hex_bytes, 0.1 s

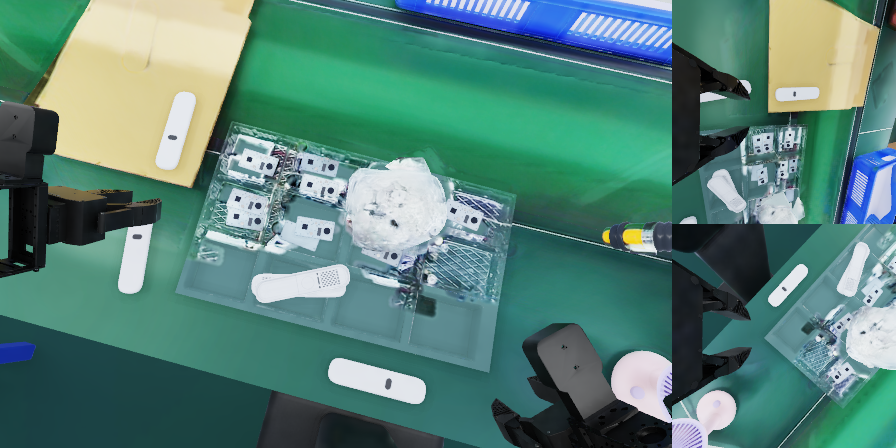R 244 571 -73, -8 99 15, 88 0 48, 49. L -283 580 195, 30 86 41, 94 -19 -29, 48. Camera 692, 1 96 27, 100 -1 0

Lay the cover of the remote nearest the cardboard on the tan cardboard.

7C58827C17DC8068A87AC7927B182886D7787B47F3
